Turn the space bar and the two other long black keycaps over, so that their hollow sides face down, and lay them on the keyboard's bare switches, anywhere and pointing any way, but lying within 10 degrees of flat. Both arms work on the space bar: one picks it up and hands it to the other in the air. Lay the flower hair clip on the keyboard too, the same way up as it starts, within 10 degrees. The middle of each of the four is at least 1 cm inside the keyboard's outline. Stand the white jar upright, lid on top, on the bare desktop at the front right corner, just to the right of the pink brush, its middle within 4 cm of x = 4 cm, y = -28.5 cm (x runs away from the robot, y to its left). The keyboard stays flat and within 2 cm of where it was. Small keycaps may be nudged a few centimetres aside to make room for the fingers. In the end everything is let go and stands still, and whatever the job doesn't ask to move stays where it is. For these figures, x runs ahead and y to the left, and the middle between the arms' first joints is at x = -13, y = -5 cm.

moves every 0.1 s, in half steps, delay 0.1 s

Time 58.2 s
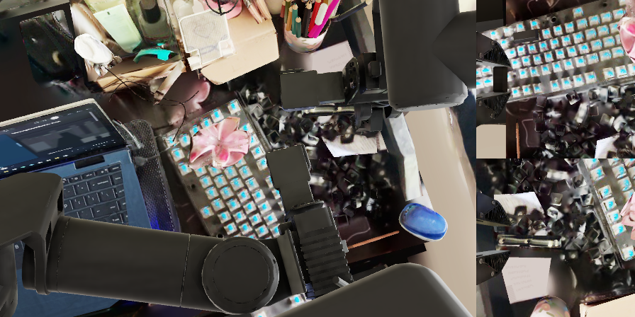C580 R540755315499600509492491599033e604651297 L518756258501600500597499525035e434677252

Re494484506 L494548494
Re494484506 L501522498e508496507
R500498506 L499508497e505492510
L498500506
L499502502
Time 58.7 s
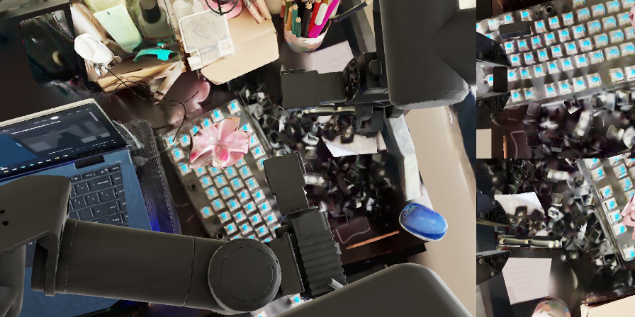C580 R541756315499600509493491599033e603649298 L518764258500600500597500525035e435678252

hold
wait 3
R500500500500500500483 L499500502500498500515
R500500500500500500483 L499500502500498500515
R500500500500500500487 L499500502500500500512
R500500500500500500495 L500500500500500500505
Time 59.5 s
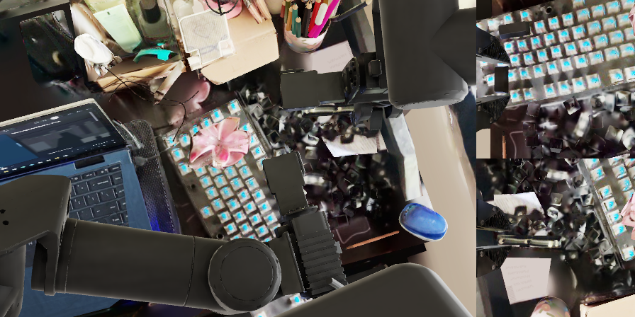C580 R540756315499600509492491599019e603649298 L518764258500600500597500526046e435678252

hold
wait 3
L497466501
L496434501
L481404506
L465390505e454430516
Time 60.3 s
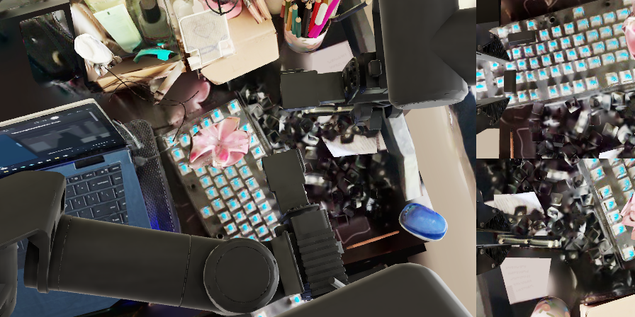C580 R540756315499600509492491599017e603650298 L516756257499600499597501525048e432675252

R499504502516500502500e501504498 L459396513518512490500e434414507
R501508504535500502500e505522493 L459408522534526482500
R503514492545498503500 L464442511538532482500
R504520489554496504500 L475466510541532480500
R507522481544498503500 L478478503539534480500e424454438
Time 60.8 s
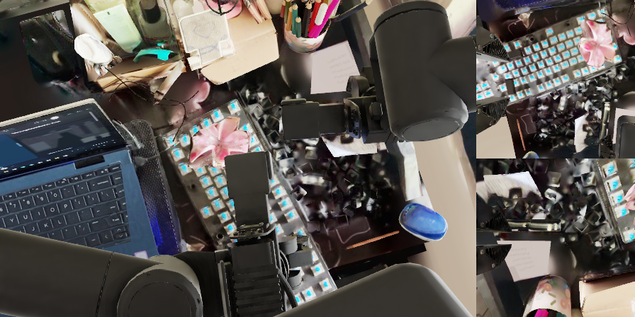C580 R540756319497592540493460591017e604655296 L509734262515596523598483506048e415658247

R504524476533498503500 L477480507539534480500e422456420
R500524483516498502500 L475482506539532480500
R503532480e491506501 L473484505539530480500
R503520492e491494507 L473486505538530482500
R504510499 L475486506538530482500
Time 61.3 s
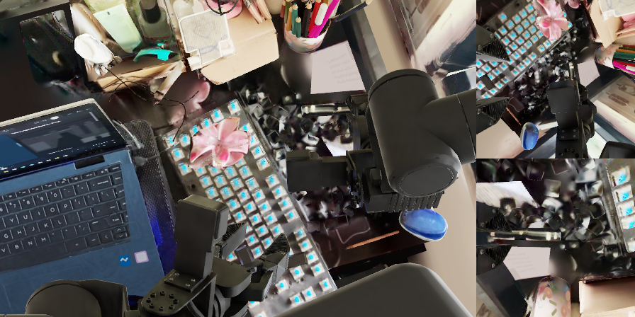C580 R541761316495582557493443582017e604665292 L505727265546575548588468465048e397650224

R499506508 L473486510539530480500
R495504515 L471488511539530480500
R493500521 L470488513539528480500
R493500521 L473488512539528480500
R495500513 L473490510539528480500
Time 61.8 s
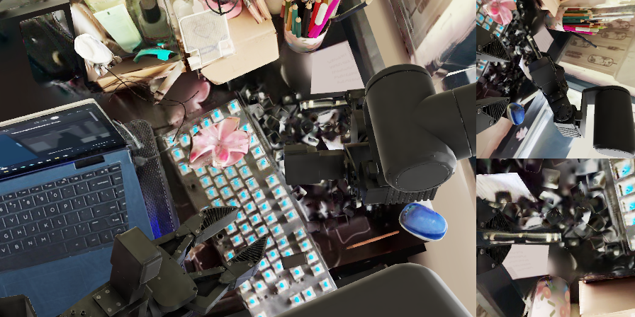C580 R540762319495582557492443582017e602664293 L501720267575541552564473428048e391648201

R499500504 L475492510539530480500e507530515
R501490496492500499500 L477492511539530480500e510540537
R502478494484500498500e505460515 L476490513539530480500
R499476504473494497500e503438522 L482494510533526484500
R497484508463490496500 L485496512528520486500
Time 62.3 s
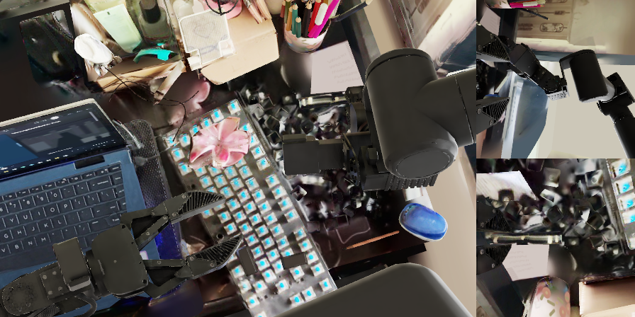C580 R540761318496588548491452587017e602659295 L496715269593507536537493407048e393656207

R498480512454486492500 L494500506515510493500
R497480514450484491500 L497506503
R500482517467488493500e486440516
R503484516471490492500
R502490507467490493500
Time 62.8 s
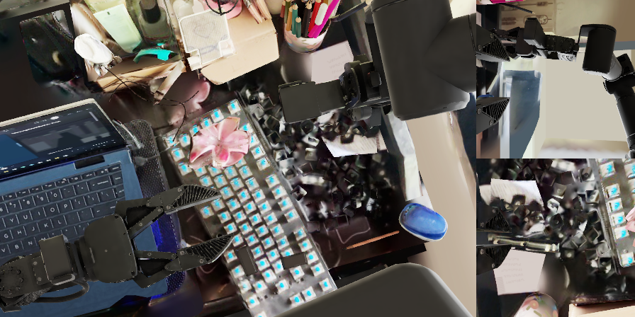C580 R539759318498599511479489597017e600643300 L495715270595499530530500405048e396661213

R502492511482494496500
R504496512
hold
hold
hold
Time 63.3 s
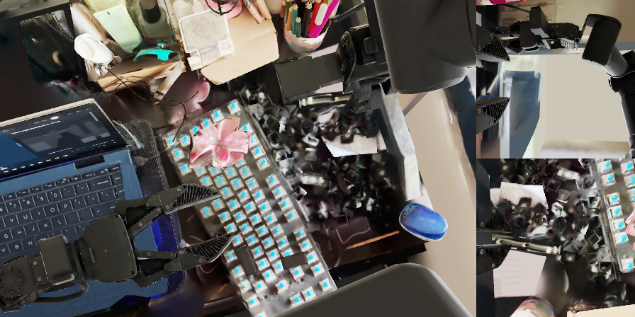C580 R539757319500600500475500597017e597639302 L495715270595499530530500405048e396661213

R496524501500512500510
R493548502500524500510
R496550494498516499507
R498538493498506499500
R499520497
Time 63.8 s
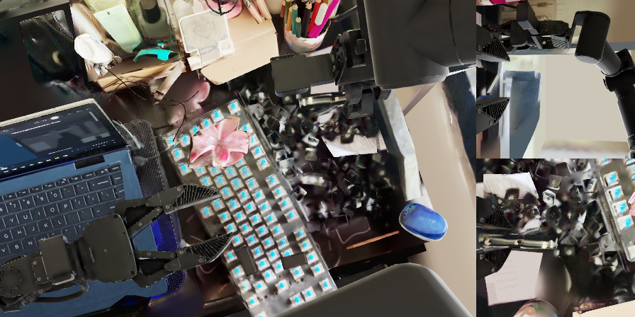C580 R538765320500600500486500599025e594644302 L495715270595500530530500405048e396661213

R499506497
hold
hold
hold
R499502497499500502475 L500500500499500502489
R501502498500500500475 L500500500499500502489
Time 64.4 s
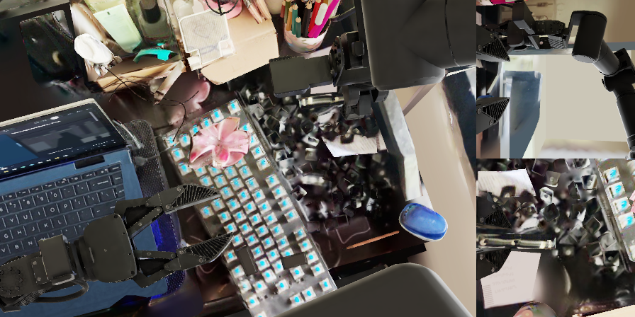C580 R538766320500600500486500599021e594646302 L495715270595500530530500405047e396661213

R503500499500500500484 L502498501500502500492
R501500498500500500484
R501502498500500500484
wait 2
R493500495
R485500495
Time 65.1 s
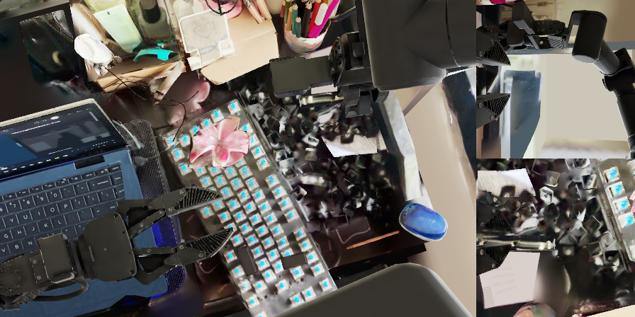C580 R538766320500600501486499599017e594646302 L495715270595500530530500405039e396660213

R479498495
R480496497
R485484499
R492474499
R493450489
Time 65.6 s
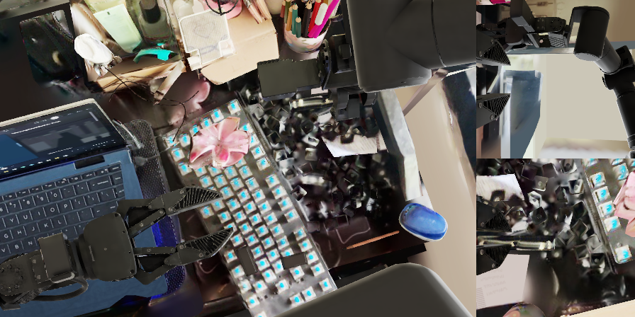C580 R534765318500600500486500599017e592646302 L495715270595500530530500405039e396660213

R493434477
R486418455499500508490
R484412437497498514490
R483424441495496532490
R478440448494494549490
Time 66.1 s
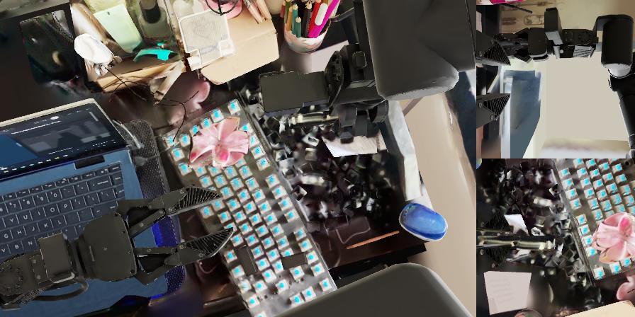C580 R531747307492600498486501599017e601640299 L495715270595500530530500405039e396660213

R488452449492496554490
R490460450490496554490
R493464449489496551490
R493466447489496551490
R489468445486496552490
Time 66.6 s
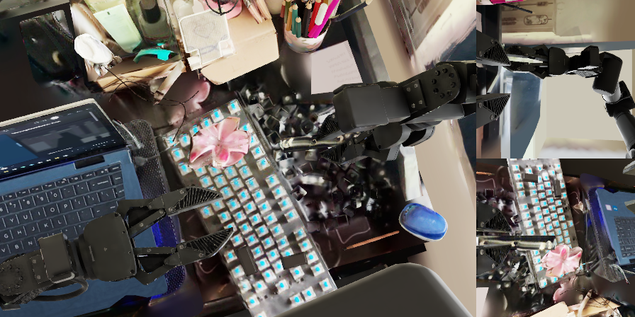C580 R525734295446583489479499598017e630640278 L495715270595500530530500405039e396660213

R487474447485496550490
R486484449485494548490
R481488445483492549490
R486494450484492539490
R489500458488494530490
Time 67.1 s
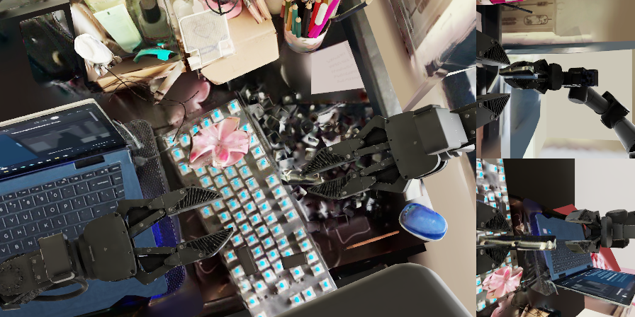C580 R519725281415547476472499596017e637644268 L495715270595500530530500405039e396660213

R495504477493496514490
R501510490e499512496
Re505508491
hold
hold
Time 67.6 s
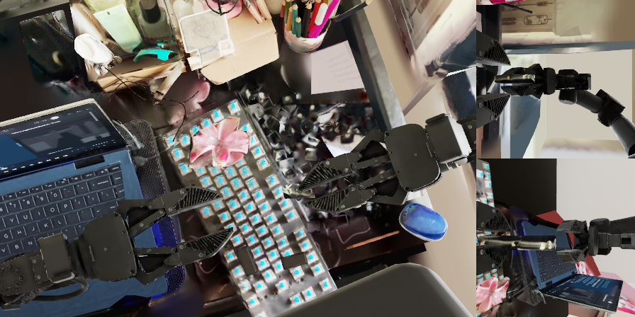C580 R517725278412537472470500595017e635648271 L495715270595500530530500405038e396660213

hold
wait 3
R483498494497500516490 L519500507
R465498490491500533490 L536500513
R458508481484500539490 L543500511
R453510477482500545490 L541500510
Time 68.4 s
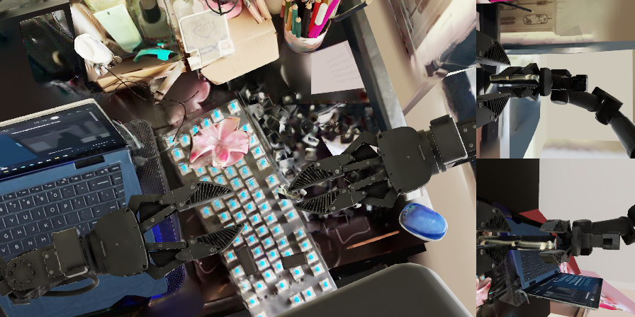C580 R512723277407521471470499595017e630654275 L499715272595500530530500405038e397661216

R455512478487498531490 L533500507
R459516479493498514490 L528498505
R477504494498502506490 L516500502
R492502499 L507498498
hold
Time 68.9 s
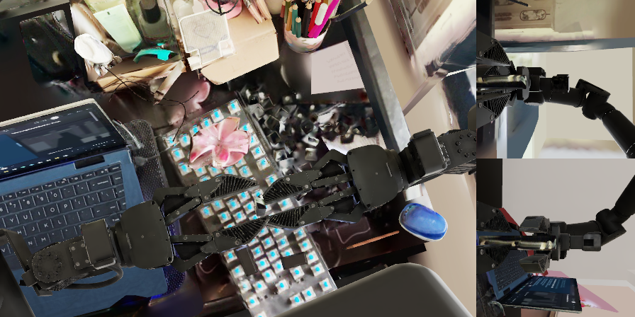C580 R503724273405500470470500595017e617669280 L505715274596500530530500404038e398663219

hold
hold
L500502500498498499462
L500502500500498500462
L500500500500500500474
L499500502500500500484
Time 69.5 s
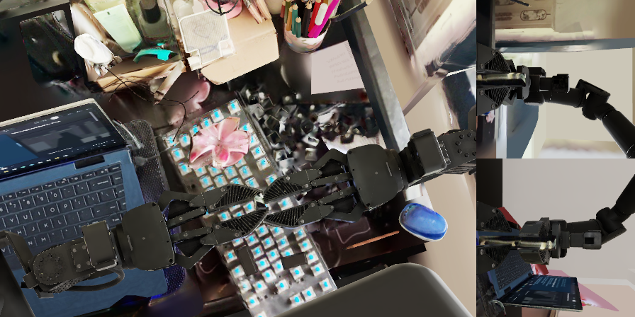C580 R503724273404500470470500596017e617669280 L506715274595500530530500405017e398663219

L499500502500500500484
L499500502500500500484
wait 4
R500500500500500500518
R501500498500500500518
R501500498500500500515
R500500500500500500506
hold
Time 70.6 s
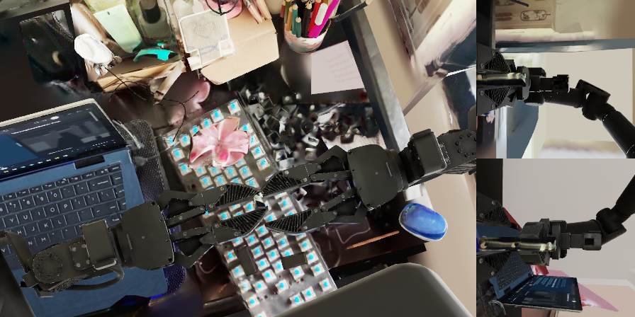C580 R503724273405500470470500595033e618669280 L505715274595500530530500405017e398663219

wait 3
R526500509
R552500516
R580496526503500492500 L503506499487490506490
R593486526502500488500 L503512497476482513490
R593468530506502483500 L503512491467474516490
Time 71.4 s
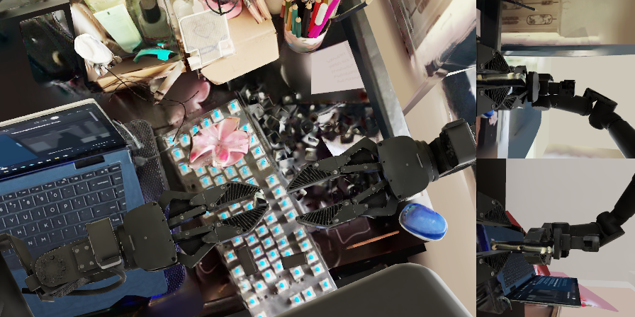C580 R515723276405502469469500595033e623664277 L506717274594505535535495406017e397661217

R590462527507502479500 L505514491461470520490
R572460525507502486500 L508512488459470520490
R556468522506502489500 L510510491461470520490
R528482512503502492500 L510512489461470520490
R507492509 L511510487461470520490e500494511
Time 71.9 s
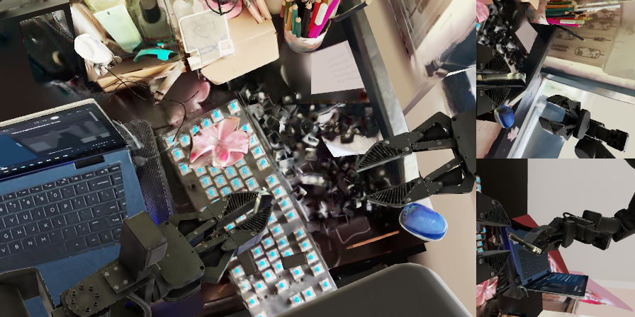C580 R534716281406517470470501595033e637648267 L506723274576539553564474428017e393653211

R497496501 L513510488461470520490e508502532
L515508488462472518490
L515510488462472518490
L513510492462472518490
L515510493462472518490
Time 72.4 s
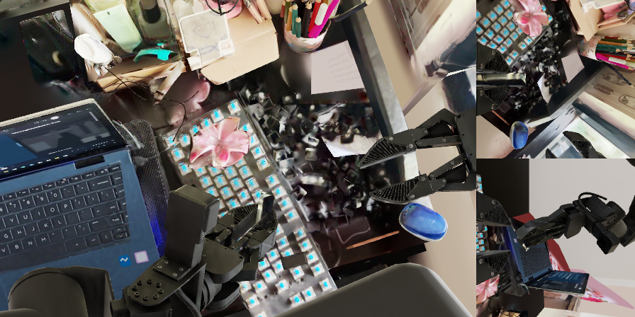C580 R534715281406518471470501595033e638647265 L506729271548573550587468463017e397653223

L514512496463470521490
L514514496464470519490
L514514496462470518490e561528568
L510516497461468520490
L513514498462468518490
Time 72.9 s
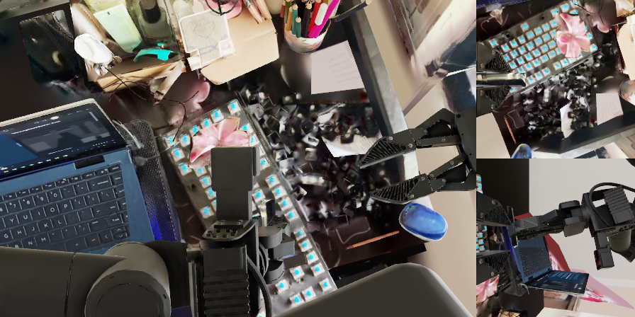C580 R534715281406518471470501595033e638647265 L507734268519594527598480501017e411658244

L507534509462468518490
L503554522464468519490e566504553
L492580542476478513490e549498536
L482594564493490508490
L475594555496496505490
